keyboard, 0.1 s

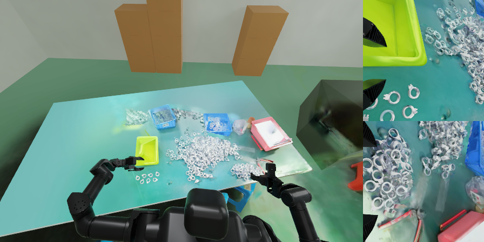R 543 1069 432, -2 74 67, 100 0 2, 94. L -301 1089 514, 59 74 32, 7 35 -94, 51. Camera 1196, 0 75 66, 100 0 0

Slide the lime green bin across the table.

-
